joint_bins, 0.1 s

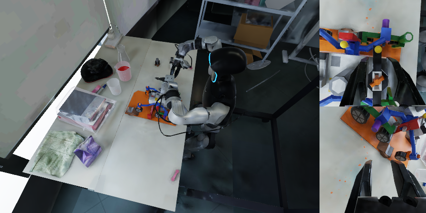R joints -21 -96 32 7 24 -52 51, 236 -191 125, 22 71 -67, 73 33 60, 25. L joints -110 45 -84 -11 -88 53 -23, 245 -37 133, -1 -49 -87, -100 1 1, 22. Camera 200 532 902, 9 -53 -85, -99 -16 0

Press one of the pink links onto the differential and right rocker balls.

135 127 120 135 87 120 105 80 121 133 130 131 129 130 118 72
